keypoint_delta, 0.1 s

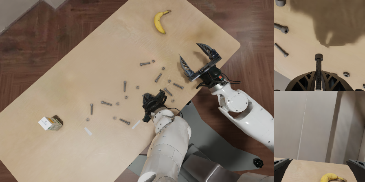R 206 710 323, -62 -11 78, 78 -16 60, 79. L 26 825 169, -34 73 60, -47 42 -78, 7. Camera 892, -1 97 23, 100 1 0

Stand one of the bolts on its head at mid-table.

L504502488495496500501512485
